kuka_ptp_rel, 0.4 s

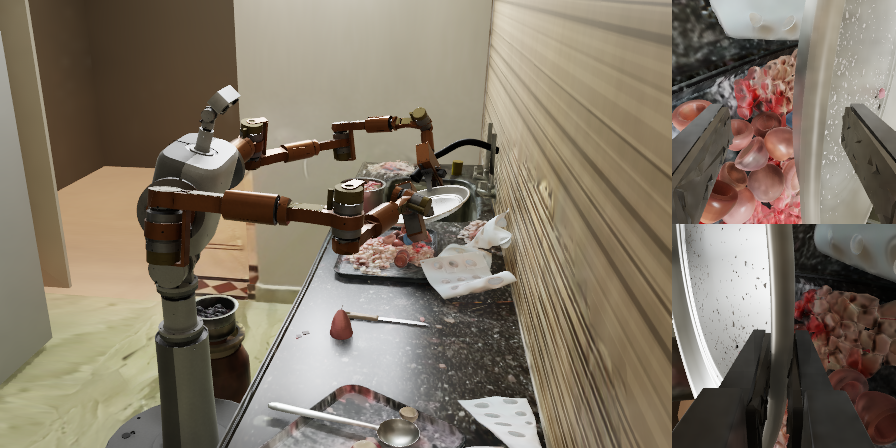R joints 13 70 11 -71 98 33 53, 592 116 165, 24 82 -53, 25 -57 -78, 5. L joints -9 31 -22 -65 -135 75 1, 634 389 173, 7 -79 -60, -35 -59 73, 38. Camera 539 -1711 817, -10 93 -34, 99 11 0

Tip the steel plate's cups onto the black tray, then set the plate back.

R: PTP_REL {A1 -5.21, A2 -8.41, A3 5.66, A4 -2.63, A5 12.15, A6 7.64, A7 -11.99}
R: GRIP(0.0)
L: PTP_REL {A1 -2.03, A2 -1.81, A3 -0.73, A4 3.14, A5 -0.54, A6 5.30, A7 1.01}
L: GRIP(37.9)
